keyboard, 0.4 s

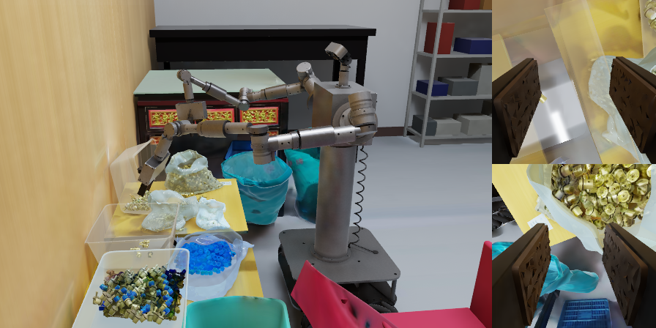R -259 617 2141, 13 99 -4, -94 13 31, 32. L -403 685 1577, -43 88 17, 23 -8 97, 43. Camera 902, 0 34 94, 100 0 0

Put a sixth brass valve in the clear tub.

R> x1 L> d57 f44 w129 k6 e15 j6 x1
